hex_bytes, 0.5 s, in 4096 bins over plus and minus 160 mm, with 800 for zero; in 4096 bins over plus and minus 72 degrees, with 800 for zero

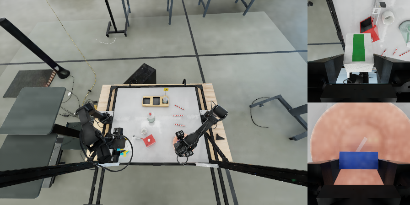R 205 965 75, -3 100 2, 35 3 -94, 62. L -204 738 49, 50 87 -2, 4 0 100, 56. Camera 1026, -2 91 42, 100 3 0

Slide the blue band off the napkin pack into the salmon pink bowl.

7FD8078457FD7FC801015800800800800800800D08
